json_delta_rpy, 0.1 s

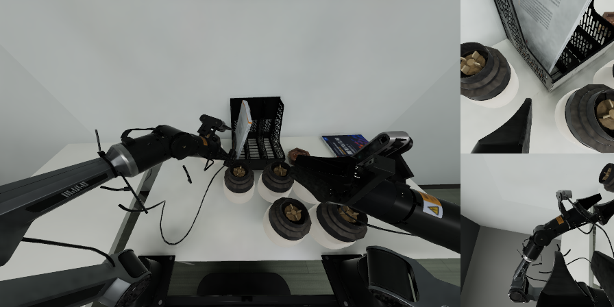R 143 -79 349, 53 85 0, 16 -10 -98, 35. L 328 82 203, 56 -38 -73, -56 -83 0, 99. Camera 1 40 539, 68 3 -73, 0 -100 -3

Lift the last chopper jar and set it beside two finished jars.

{"right": {"rotation": {"roll": 5.9, "pitch": 9.1, "yaw": 0.5}, "grip": 0.36}, "left": {"position": {"x": 23.0, "y": 16.7, "z": -0.8}, "rotation": {"roll": 0.1, "pitch": -0.1, "yaw": 3.4}, "grip": 1.00}}
